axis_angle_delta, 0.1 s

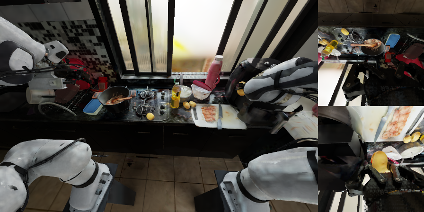R 506 -502 269, 63 -3 -77, 4 100 0, 52. L 353 445 414, 51 -1 -86, -3 100 -3, 87. Camera -107 -5 717, 70 7 -71, 6 -100 -4

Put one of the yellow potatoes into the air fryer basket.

right position: 0.0 -3.8 -0.1; rotation: -0.08 -0.97 -0.24 4.1; gripper: 1.2
